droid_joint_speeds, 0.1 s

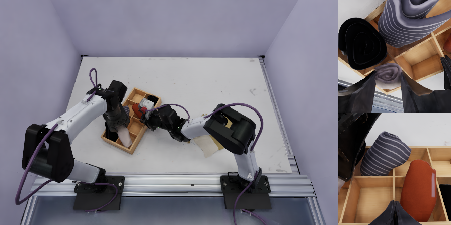R joints 55 118 56 44 -9 -4, 281 143 62, 40 86 -32, 91 -43 0, 3. L joints -17 85 57 -56 -9 -46, 232 230 87, 14 11 -98, 49 -87 -3, 37. Camera -99 12 860, 46 0 -89, 0 -100 0

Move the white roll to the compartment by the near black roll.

[0.00, 0.00, 0.00, 0.00, 0.00, 0.00, 1.00, -0.02, 0.00, -0.11, 0.10, -0.04, -0.02, 1.00]
